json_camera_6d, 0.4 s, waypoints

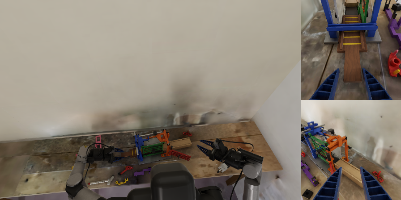R 314 277 977, -72 -24 65, 64 -60 48, 34. L -215 416 1186, 87 17 47, 20 74 -64, 44. Camera 1203, -3 -65 -76
{"right": {"position": [0.314, 0.277, 0.977], "rotation": [-0.275, -0.764, -0.583, 0.641, -0.598, 0.482], "gripper": 0.034}, "left": {"position": [-0.215, 0.416, 1.186], "rotation": [0.453, -0.648, -0.612, 0.198, 0.743, -0.639], "gripper": 0.044}}

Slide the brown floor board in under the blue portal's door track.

{"right": {"position": [0.314, 0.277, 0.977], "rotation": [-0.274, -0.765, -0.583, 0.642, -0.597, 0.481], "gripper": 0.035}, "left": {"position": [-0.195, 0.422, 1.195], "rotation": [0.453, -0.649, -0.610, 0.194, 0.740, -0.644], "gripper": 0.043}}
